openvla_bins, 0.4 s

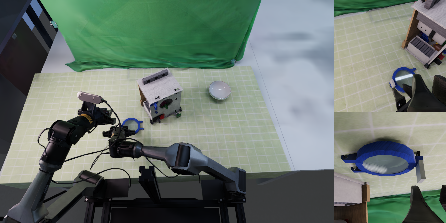R -229 81 932, -18 -25 95, -98 3 -18, 28. L -232 0 744, 24 -25 94, 95 26 -18, 18. Camera 934, 0 -49 -87

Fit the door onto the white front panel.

127 124 141 129 129 128 73 128 128 128 128 128 128 45
